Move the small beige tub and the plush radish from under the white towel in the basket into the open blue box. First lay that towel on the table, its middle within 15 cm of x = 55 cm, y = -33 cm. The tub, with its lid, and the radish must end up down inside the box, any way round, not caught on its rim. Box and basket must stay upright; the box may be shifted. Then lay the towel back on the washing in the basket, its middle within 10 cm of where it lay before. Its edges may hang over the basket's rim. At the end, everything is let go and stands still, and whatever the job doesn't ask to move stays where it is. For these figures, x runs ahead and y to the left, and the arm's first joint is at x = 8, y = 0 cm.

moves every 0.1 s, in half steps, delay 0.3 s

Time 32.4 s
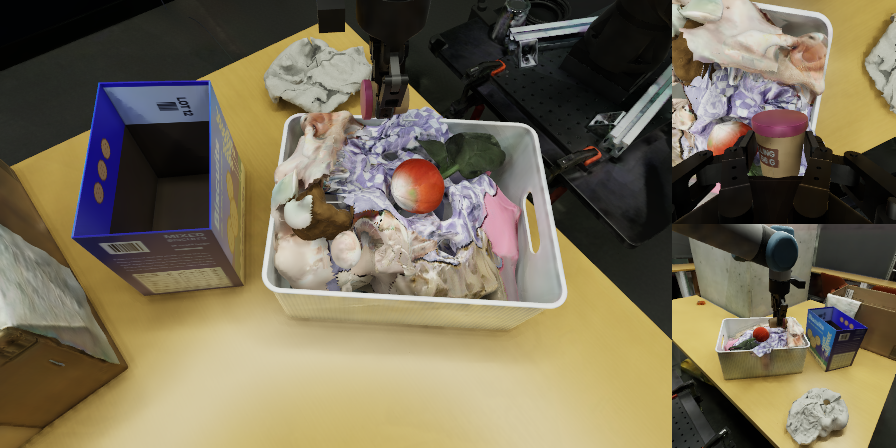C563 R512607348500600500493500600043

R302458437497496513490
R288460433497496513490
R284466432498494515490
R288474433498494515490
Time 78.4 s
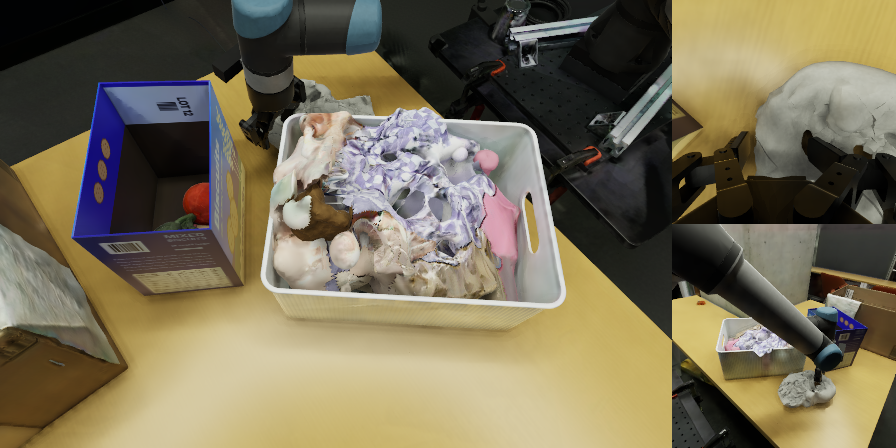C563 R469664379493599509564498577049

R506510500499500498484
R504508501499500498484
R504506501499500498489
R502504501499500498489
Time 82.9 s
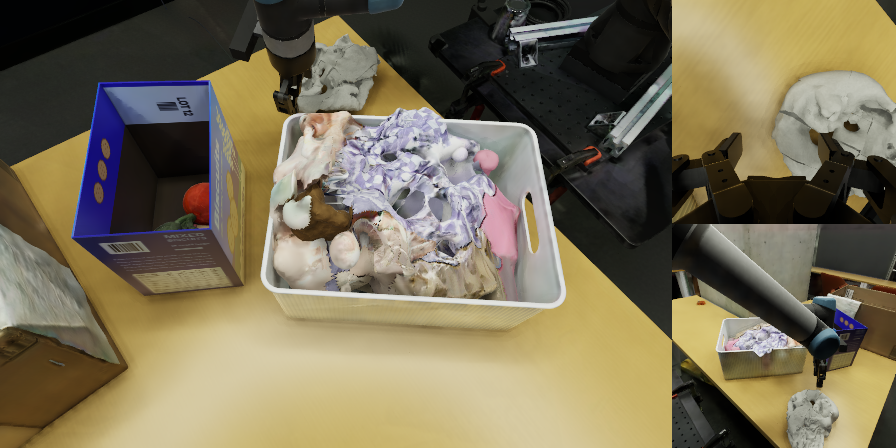C563 R482651392501597524529477593069

R521498507507486496500
R519496507507486496500
R516496506505488496500
R514496506505488496500
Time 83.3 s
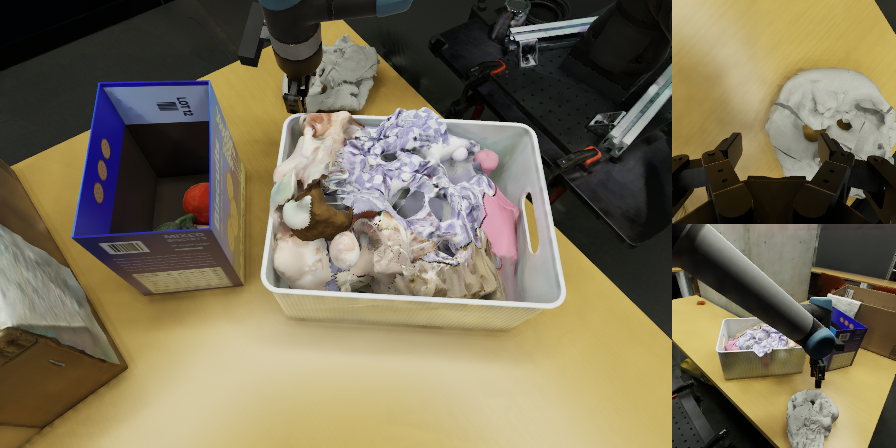C563 R485651393501596528520473594069

R514496504505490496500
R514498504503490497500
R512498505503492497500
R512498505503492497500
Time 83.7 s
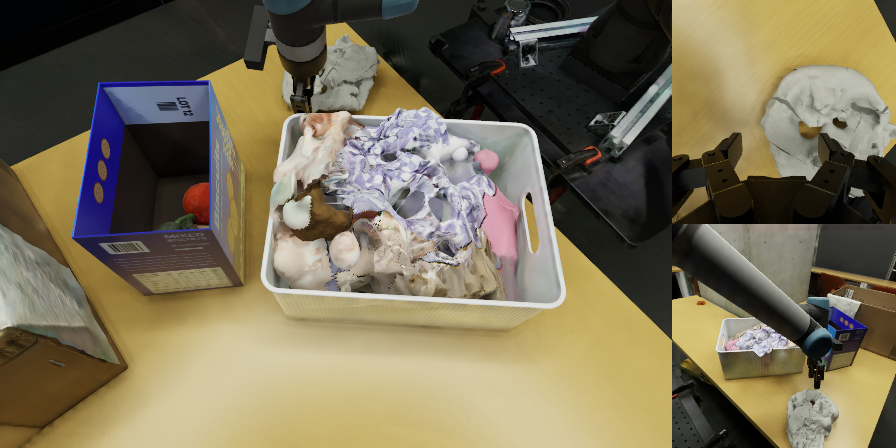C563 R486651393501595530515470594069

R512498505503494497506
R511496503504494499506
R511496503504492499506
R511496503504492499506
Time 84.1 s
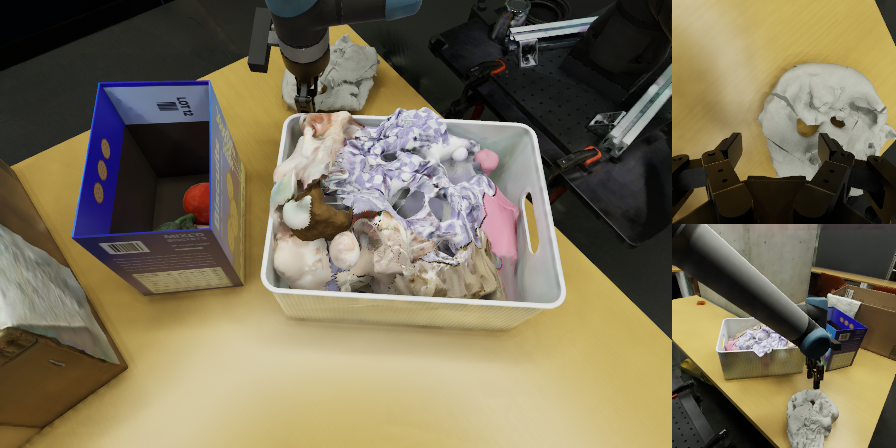C563 R487651394502595531511469594069

R510498506503492497500
R510498506503492497500
R510498506503492497500
R509498504503494497500
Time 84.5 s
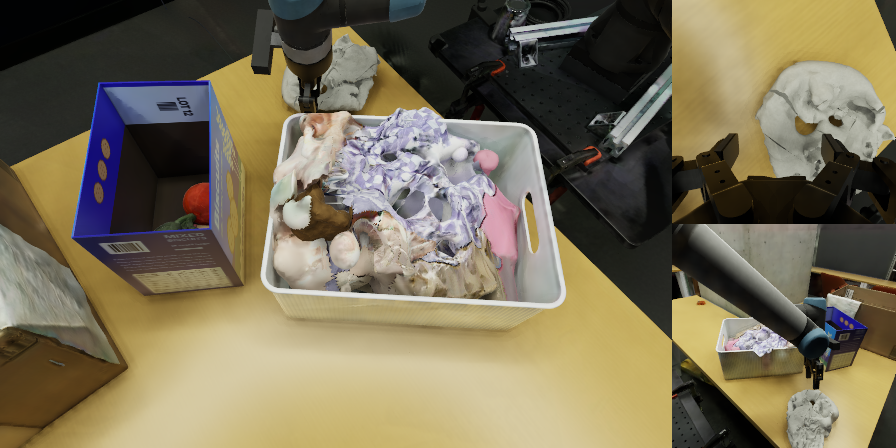C563 R488651394501595532509468594075

R509496504
R507496502
R507496502
R505498503
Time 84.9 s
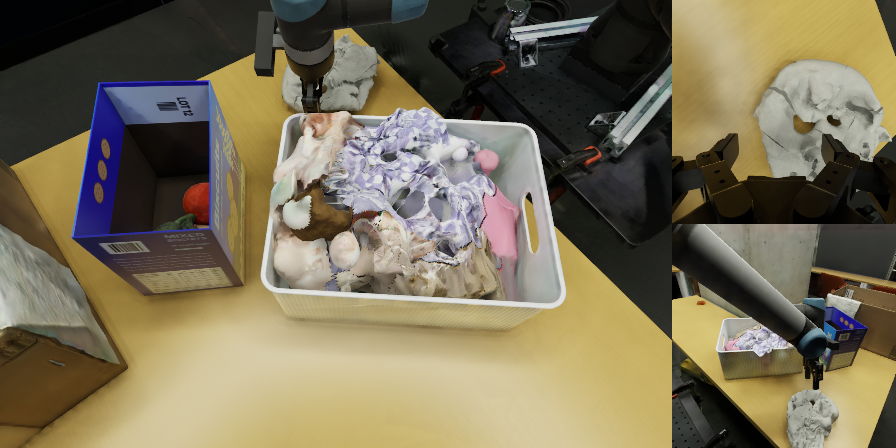C563 R489651394502594534505466594075

R505498503
R504498501
hold
hold
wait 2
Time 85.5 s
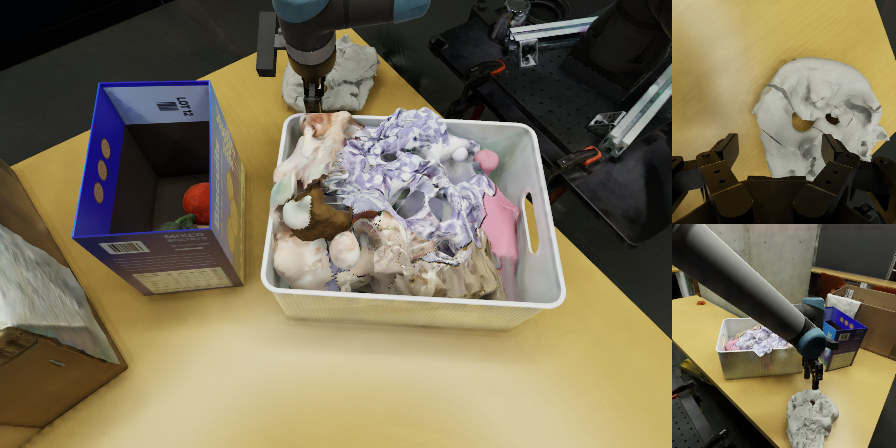C563 R490651394502594534504466594075

hold
R501512502498492501490
R504524505496484501490
R504526505496482501490
R504534507496478501490
R505536509496478499488
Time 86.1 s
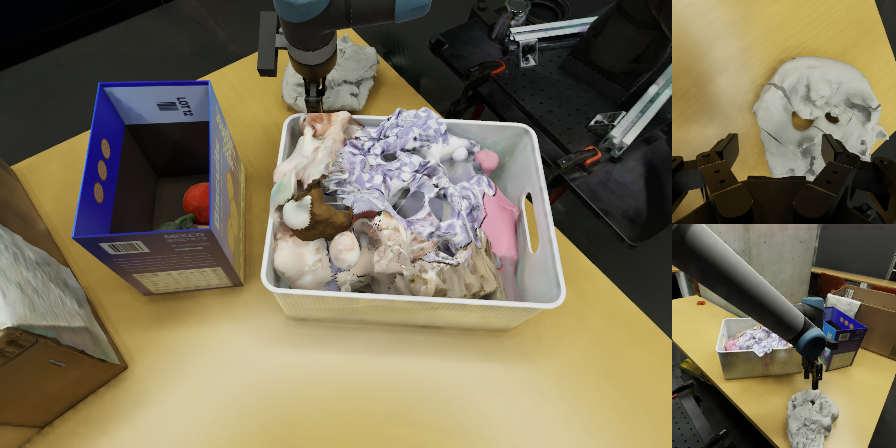C563 R490651394501594534503466594075

R503538510496478499489
R503536510496480499489
R503536510496486499490
R501536510498492499500
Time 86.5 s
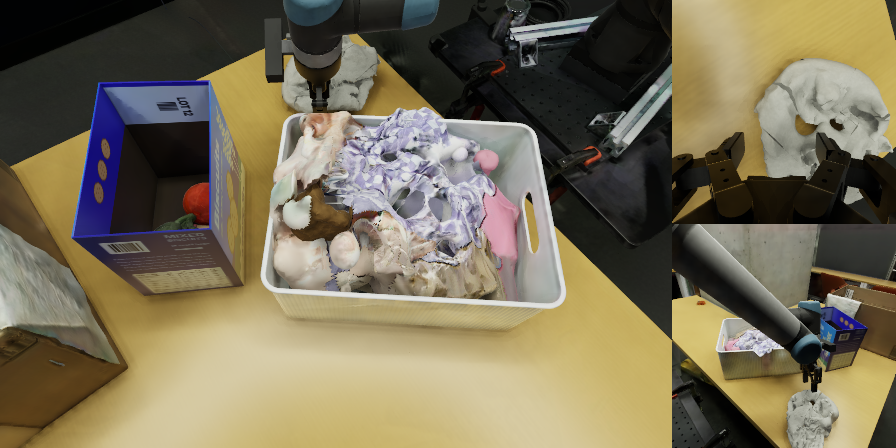C563 R490655395497595532494467594064

R501534510
R501534510
R501532510
R501530510
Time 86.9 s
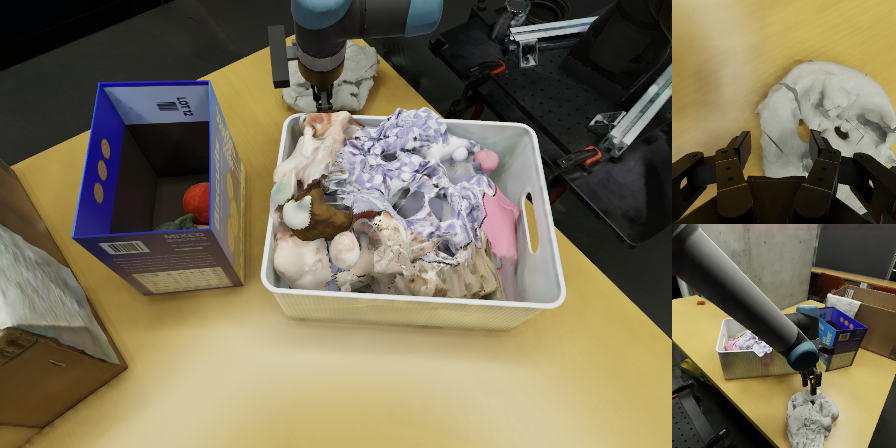C563 R491658396496595531489469594053

R501528510
R500524508
R500522508
R500520508
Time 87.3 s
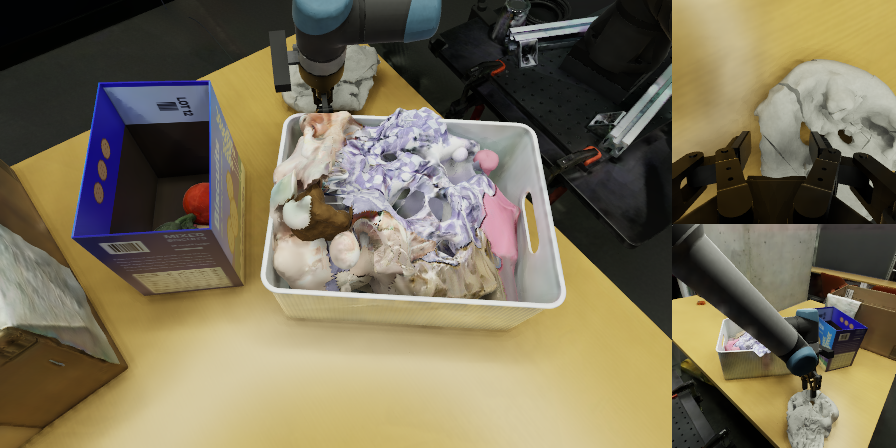C563 R491661396496595531488469594053

R500520506
R500520506
R500520506
R502518506
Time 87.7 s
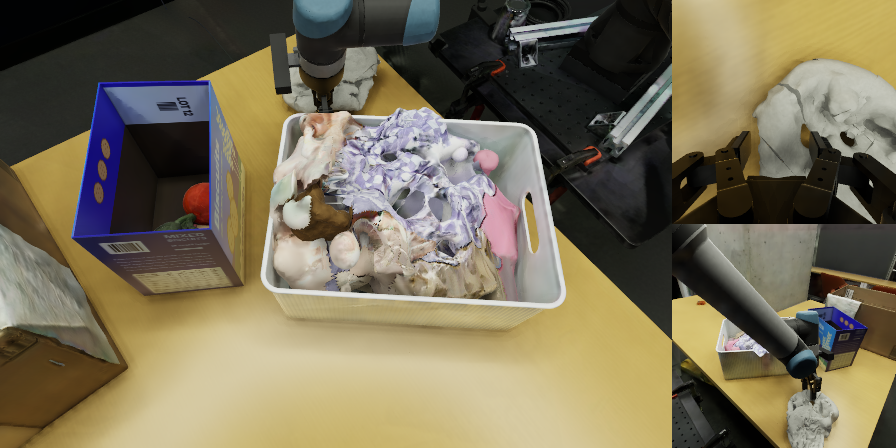C563 R491662397496595531488469594053

R502518506
R502518506
R500518506
R500518506
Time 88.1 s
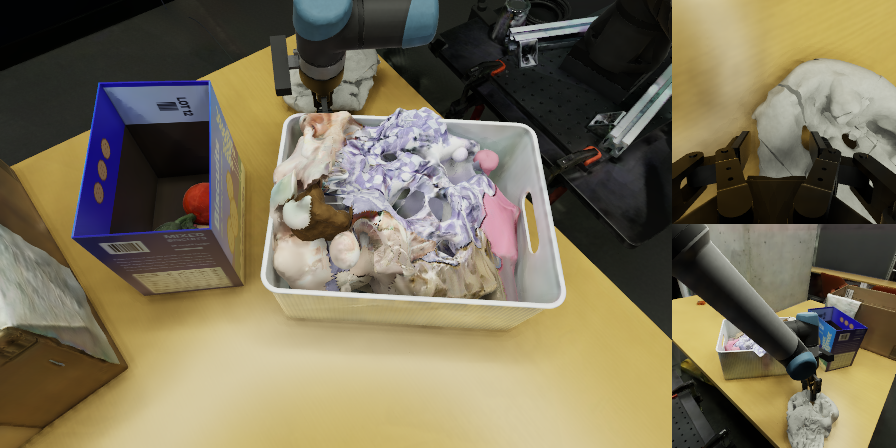C563 R490663397496595531488469594053

R500518506
R500516506
R500516506
R502516506
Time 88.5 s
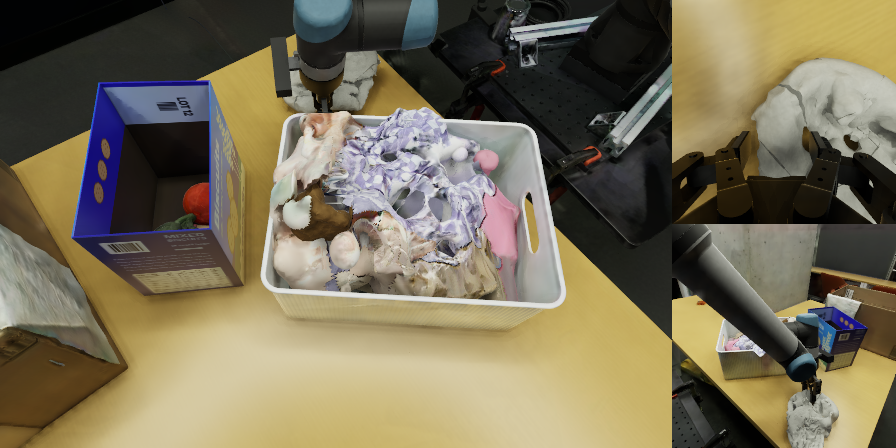C563 R490664398496595531488469594053

R502516506
R502514506
R502514506
R501512504
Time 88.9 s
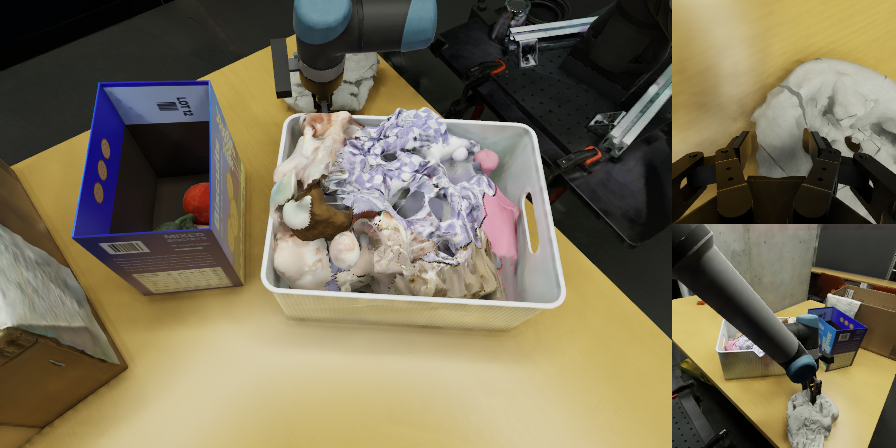C563 R490665398496595531488469594053

R501510504
R501510504
R501506504
R501504502
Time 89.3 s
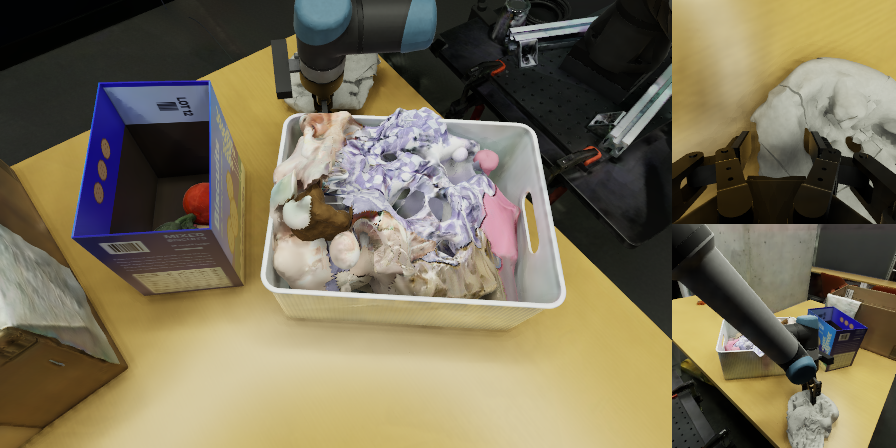C563 R490666398496595531488469594053

hold
hold
hold
hold
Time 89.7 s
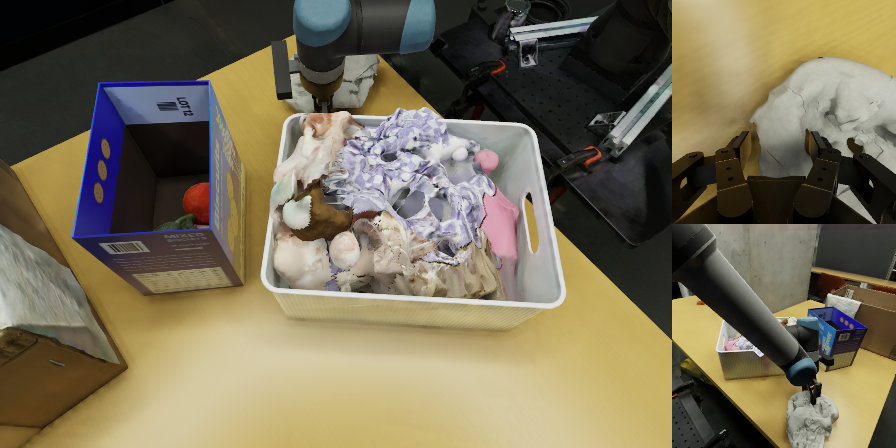C563 R491667399496595531488469594053

hold
hold
hold
hold
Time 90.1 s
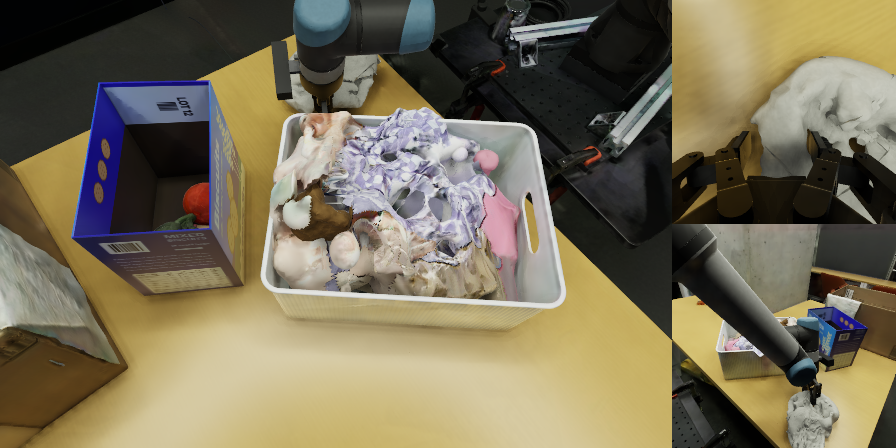C563 R491667399496595531488469594053

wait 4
R498498501500500500460
R500498500500500500460
R500498500500500500460
hold
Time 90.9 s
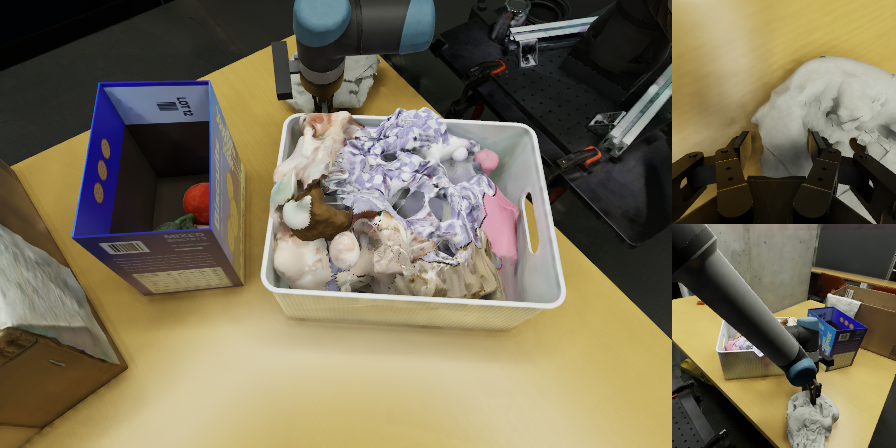C563 R491667399496595531488469594053

R498498499499500502461
R498498499499500502469
R498498499499500502479
R500500500500500500487
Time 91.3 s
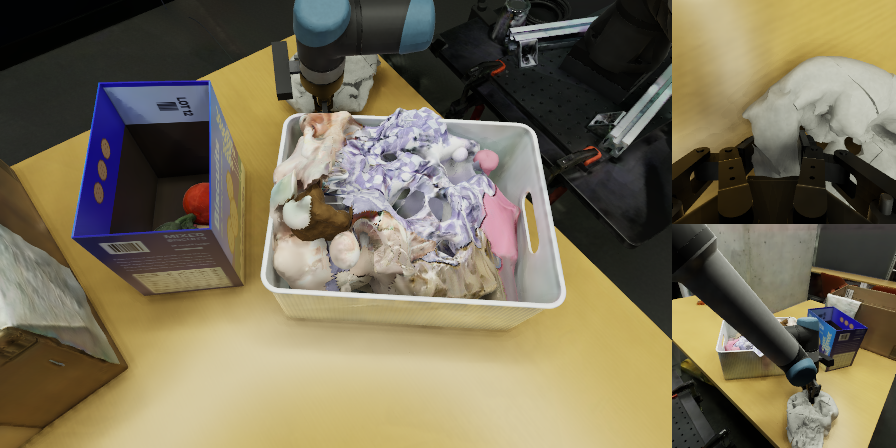C563 R491667399497595531488469594021

hold
hold
hold
hold
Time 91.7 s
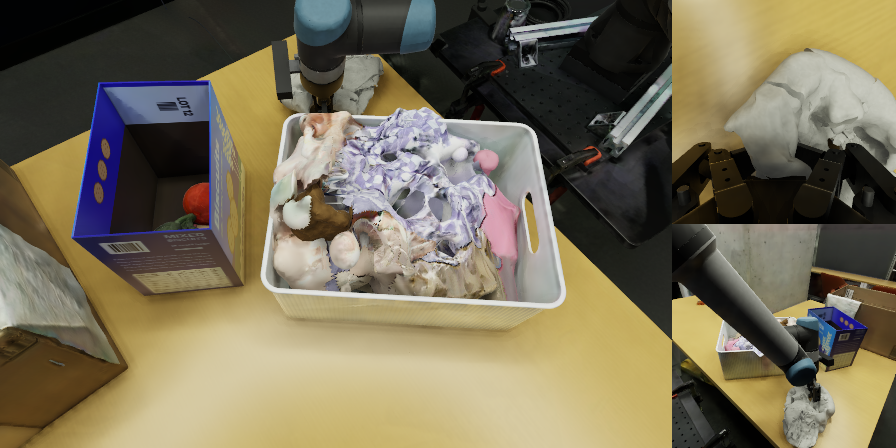C563 R491667398496595530489469594000

hold
hold
hold
hold
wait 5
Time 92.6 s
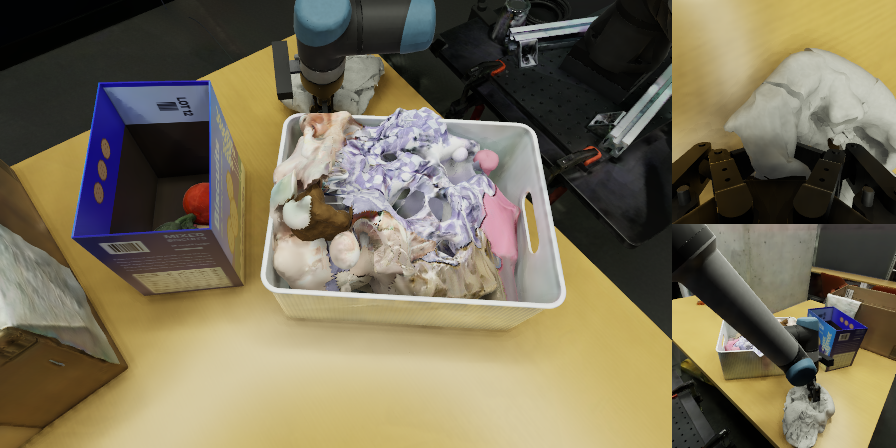C563 R491667399496595531488469594000

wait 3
R498482494501498502500
R500432479505492503500
R507356457511486503500
R520270432518478505500
R520294438516480504500
R542240428519476507500
R539300446514482504500
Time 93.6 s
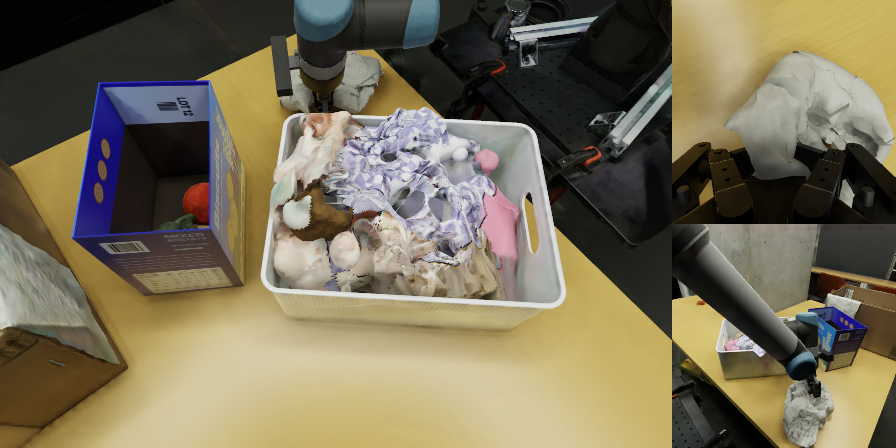C563 R491657396495594533485466593000

R564252439517478508500
R555308453514482504500
R582266450517478508500
R603248453519476507500
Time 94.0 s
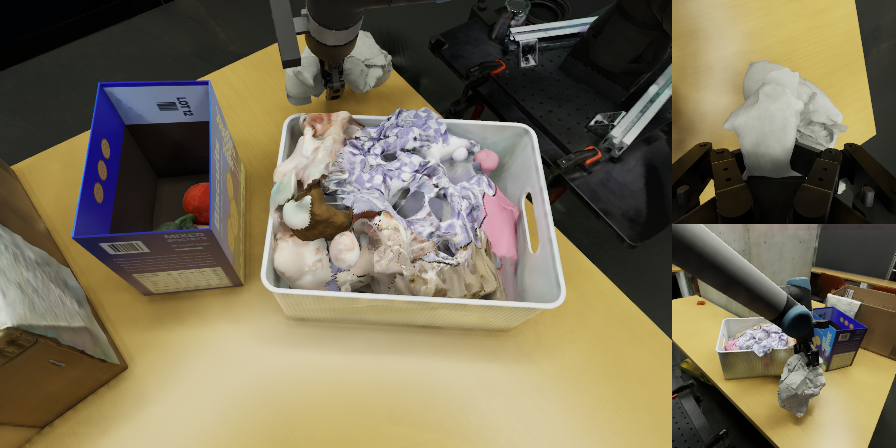C563 R495630388490591539478460589000

R589294463514480506500
R595300469514482506500
R580344480510486507500
R558388486508490506500
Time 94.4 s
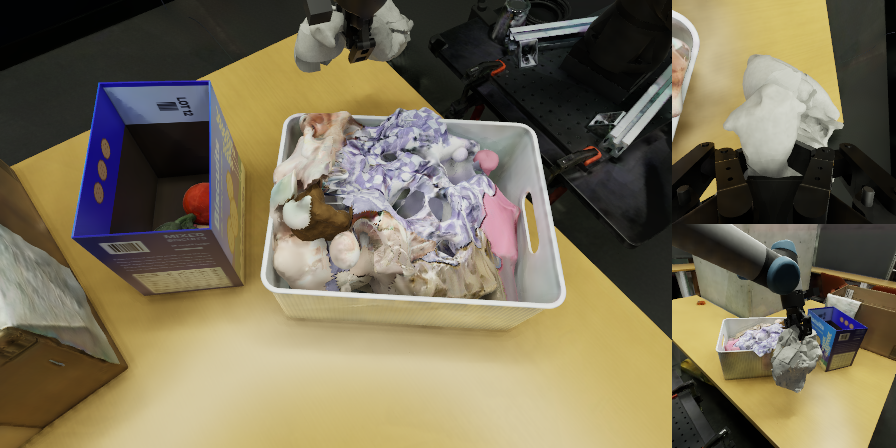C563 R503607383484589543472454584000

R539428491505492505500
R524458495
R512478497
R508488498
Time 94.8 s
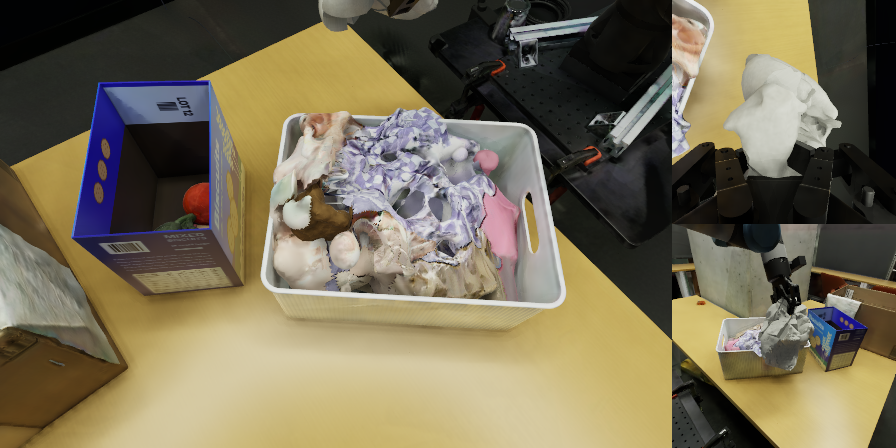C563 R513586380479586547468449580000

R504492499
R504494499
hold
hold
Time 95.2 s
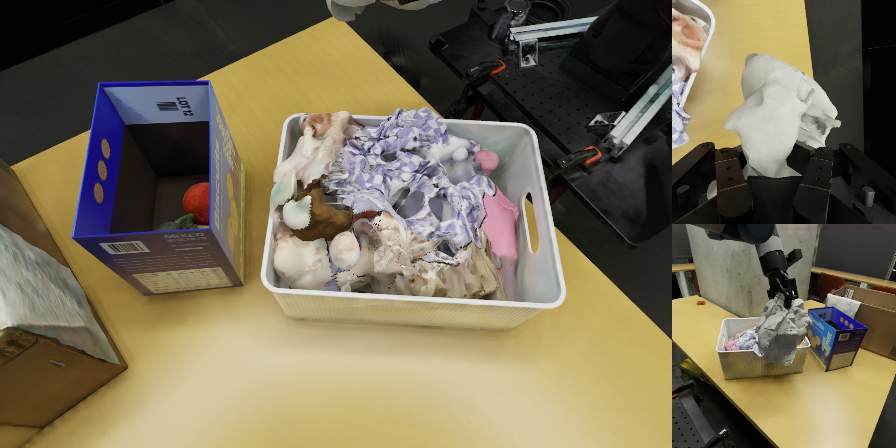C563 R514584379478585547468448579000

hold
hold
hold
hold
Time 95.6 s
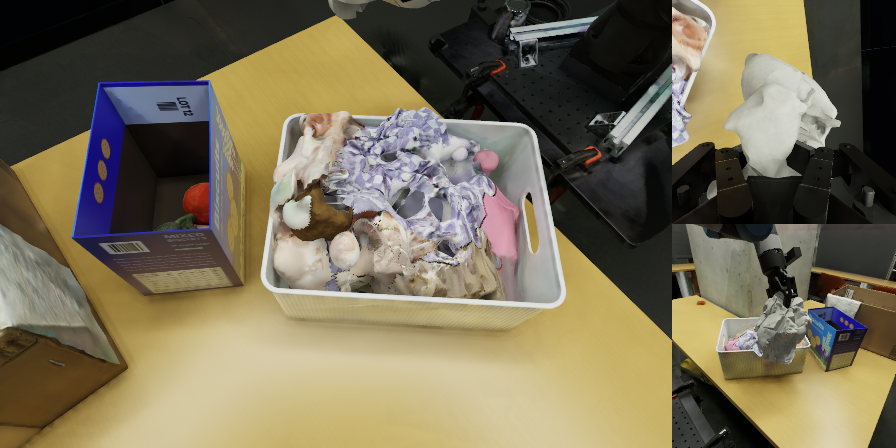C563 R514583379477585547467448579000

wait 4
R497508476502498499500
R499520413508492500500
R506536330517482501500
R521550255522472506500
R521542286521474507500
R536546272521472509500
R540540310517476510500
R532530360512482507500
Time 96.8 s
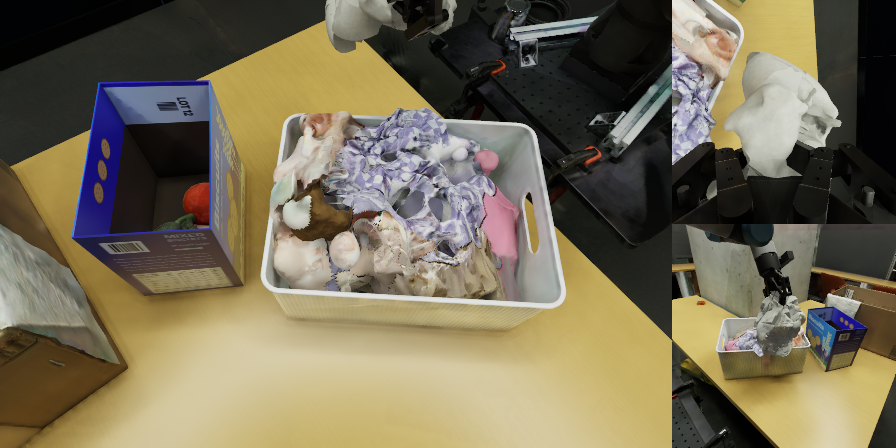C563 R515587359473582551462443573000

R522520409508488506500
R513512449505494503500
R505506474
R503502487
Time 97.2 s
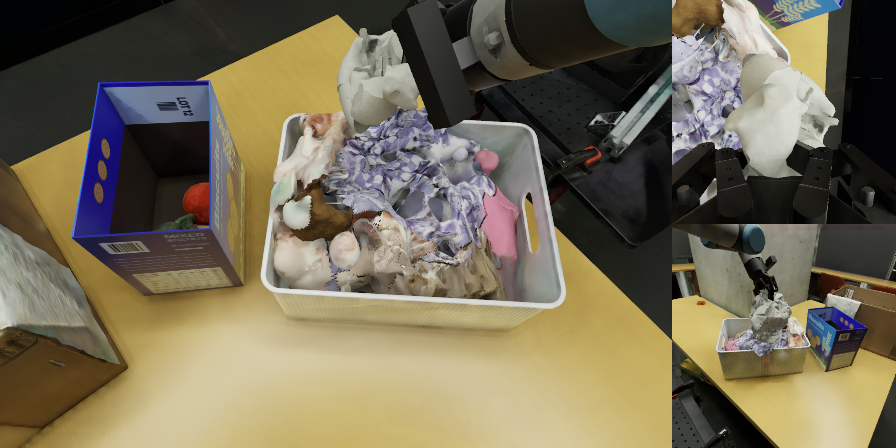C563 R520592339466577553458437565000

R500500494
hold
hold
hold
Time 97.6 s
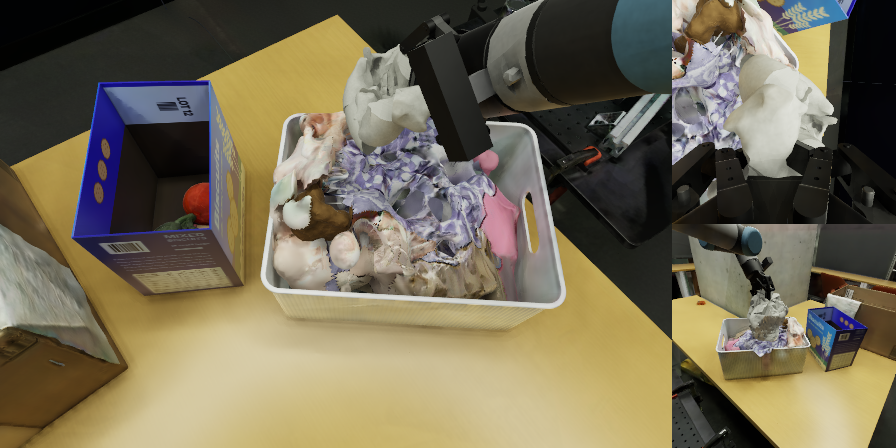C563 R520592336465577554458436564000

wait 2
R503510495498500499500
R505520488
R508530483495500497500
R511538478493500496500
R509536481495500495500
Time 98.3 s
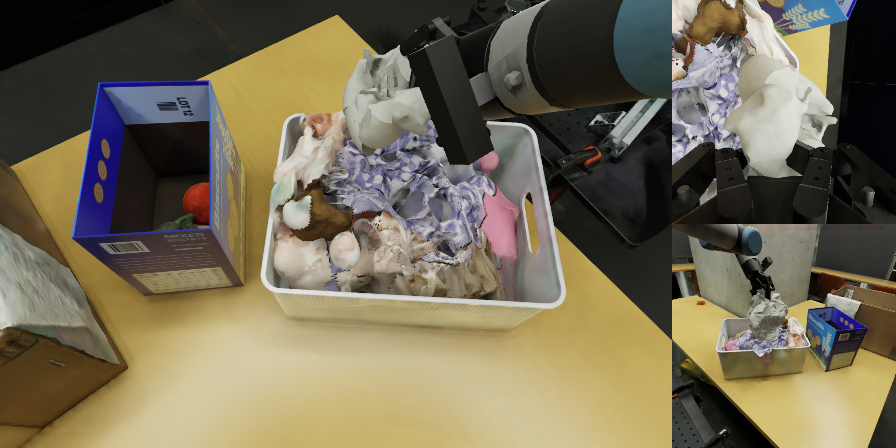C563 R520593335465577554458436564000

R511538480493500496500
R511540478495500495500
R512544478492500494500
R512546476492500494500
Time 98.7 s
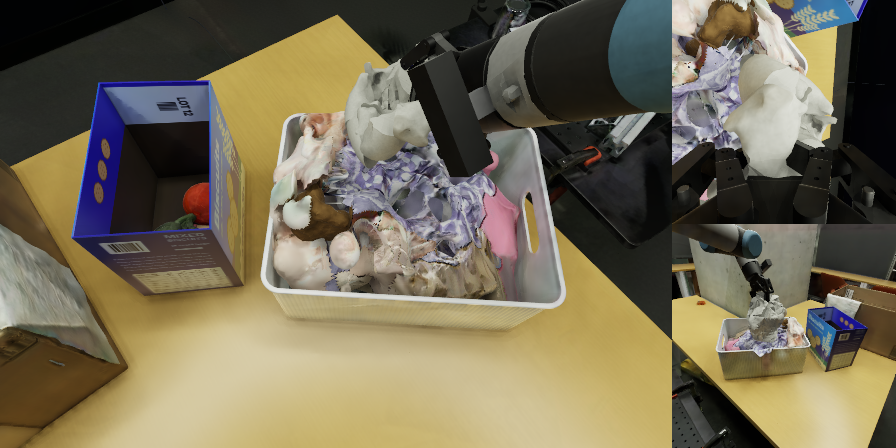C563 R521596333466578552457438565000

R514548475492500494500
R514548475492500494500
R512546476495500495500
R512546478492500494500
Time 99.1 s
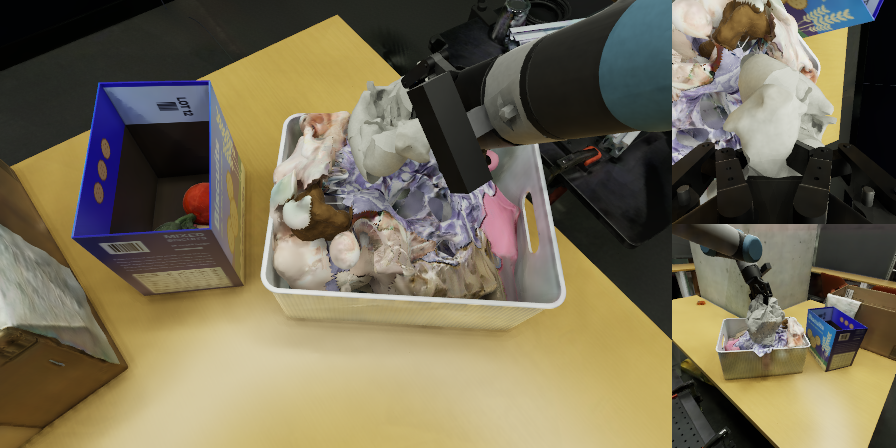C563 R522601330467581549456441567000

R512546478492500494500
R514546475490500493500
R514548475490500493500
R514546475490500493500
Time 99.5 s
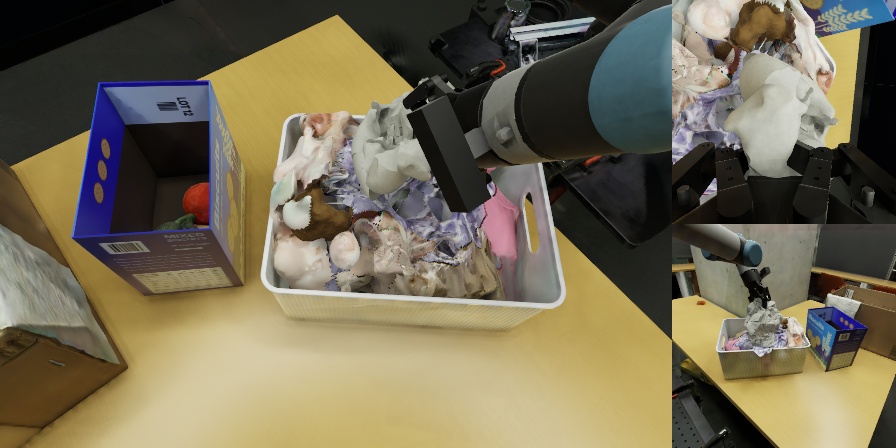C563 R523605327469583547455444569000

R514546477490500493500
R512540482492500494500
R512536482492500492500
R510534485492498492500
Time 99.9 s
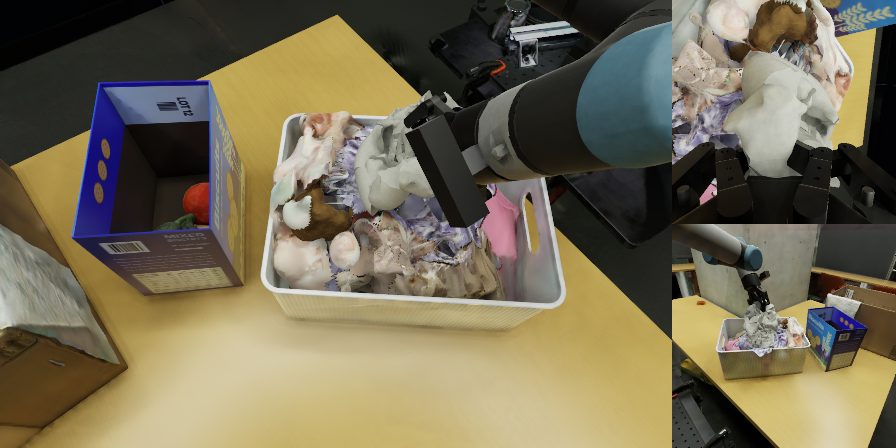C563 R524610324471585544453447571000

R510532485489498491500
R509532487490500493500
R507530490490500493500
R508528492492500492500
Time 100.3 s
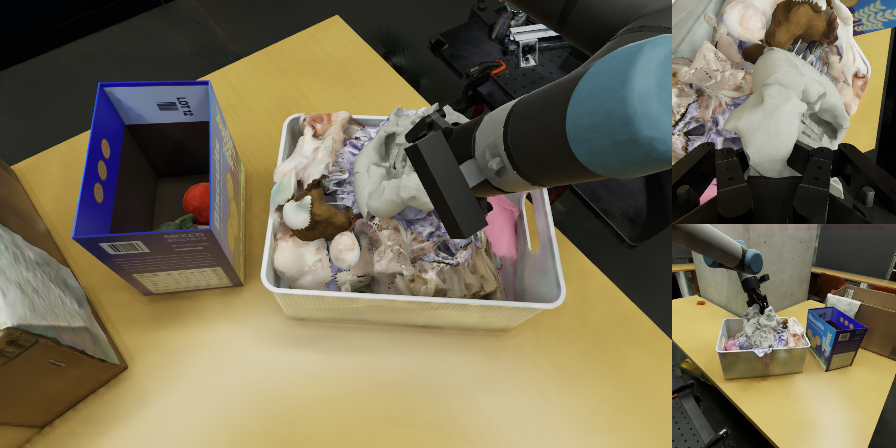C563 R525614322473588540452452573000

R506526492492500492500
R507522494492500494500
R505520495492500494500
R505520496495500495500
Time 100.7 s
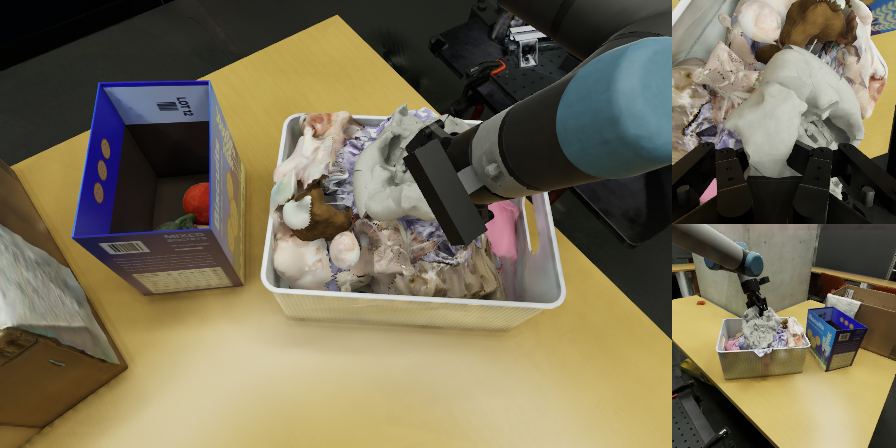C563 R526616320475590536450456575000

R503518497495500495500
R504516499495500495500
R504516499495502495500
R502514499
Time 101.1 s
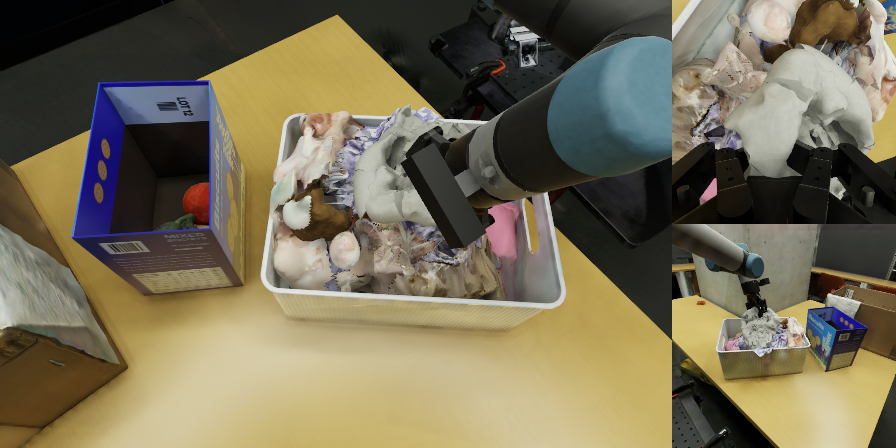C563 R527618319477591533449460576000

R502514499
R502514499497500497500
R502514499
R502514499497500497500
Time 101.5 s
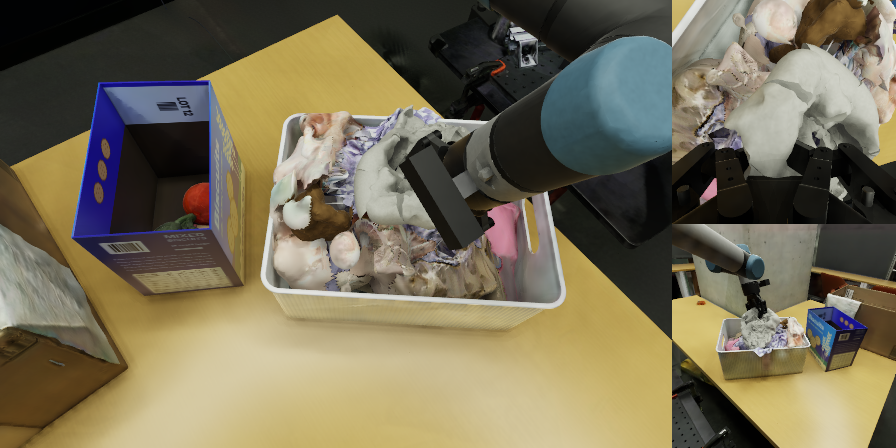C563 R527620318478592532449462577000

R502514499
R502514499497500497500
R504512501
R504512501497500497500
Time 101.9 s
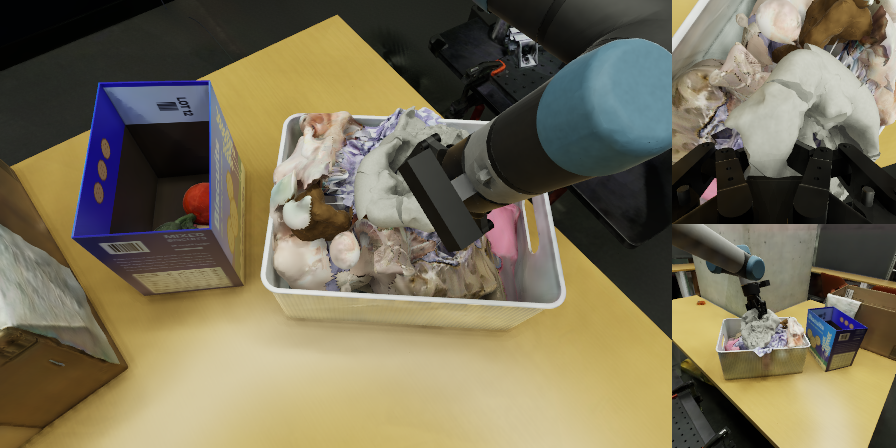C563 R527620318479593531448463577000

R504512501497500497500
R502512501
R502510501497502497540
R501508502497502497540
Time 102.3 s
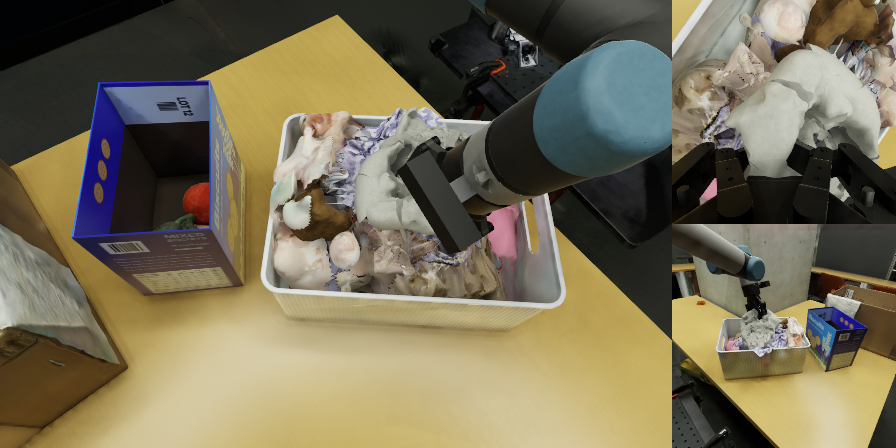C563 R527621317480593529448464578000

R501508504498502499540
R501506504499500498540
R501506504499500498540
R501504504499500498540
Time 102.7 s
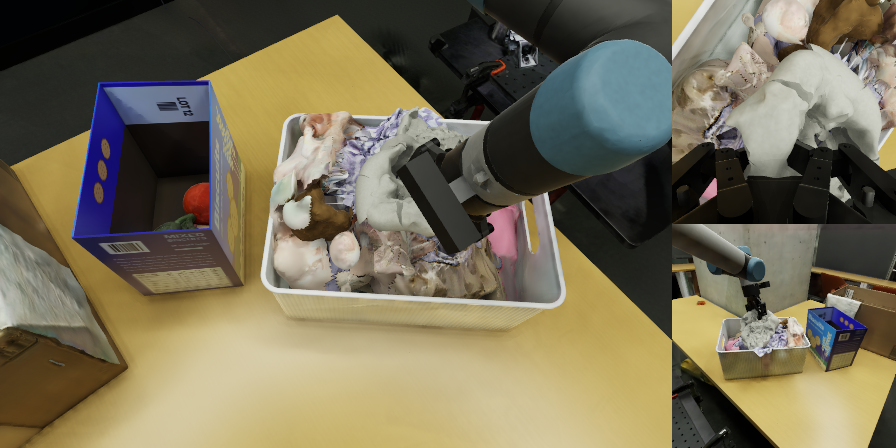C563 R527622317481594528448466578015

R501504504500500500540
R501502502500500500540
R501500502500500500530
R500498500500500500516
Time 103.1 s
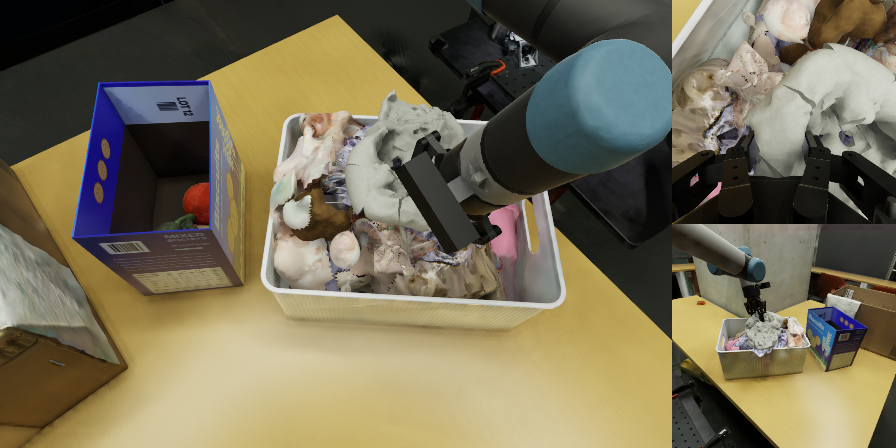C563 R528623317481594528448466578054

R500498500500500500506
hold
hold
hold
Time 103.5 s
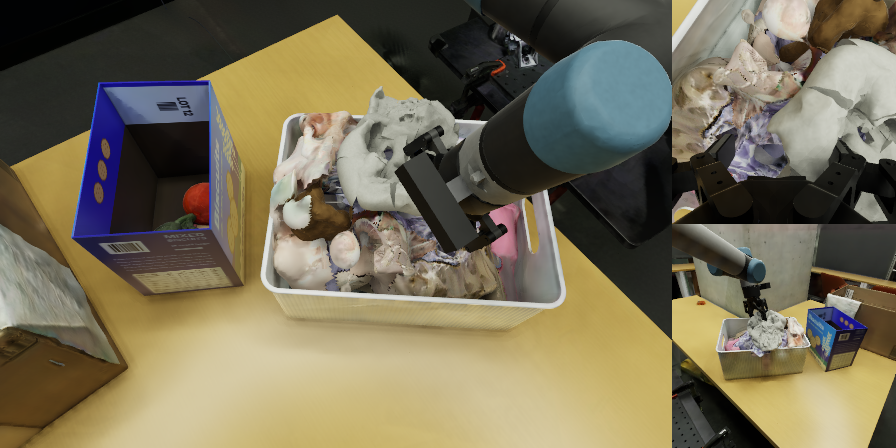C563 R528623317481594528448466578084

hold
hold
hold
hold
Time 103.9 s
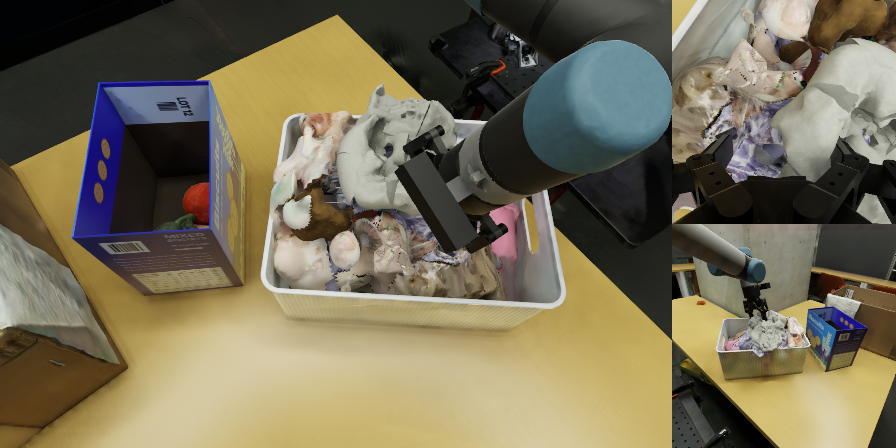C563 R528623318481594528448466578085

hold
hold
hold
hold
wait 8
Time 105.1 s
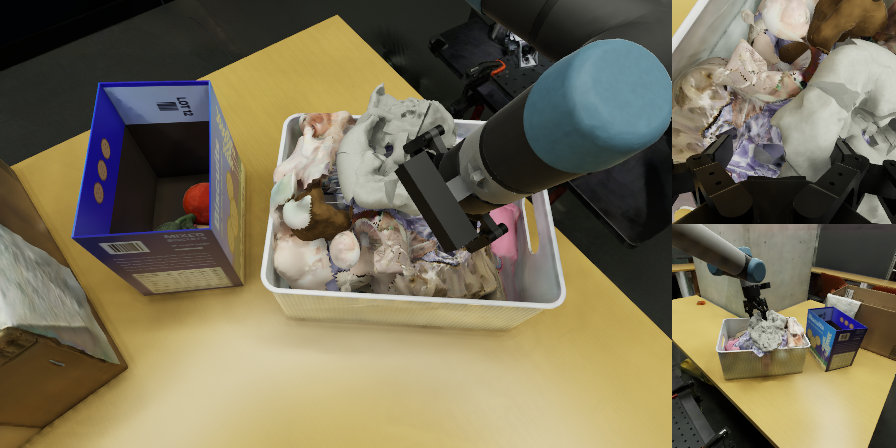C563 R528623317481594528448466578085

hold
hold
hold
hold
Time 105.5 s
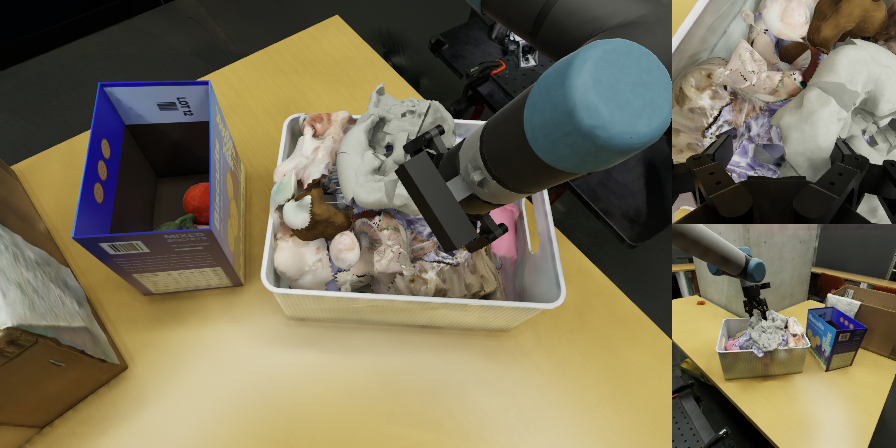C563 R528623317481594528448466578085

hold
R499504498495500497500
R501506498490500493500
R501506498488500493500
R502510499485500490500
R502512501485500490500
R501512504484500488500
R501512504484500488500
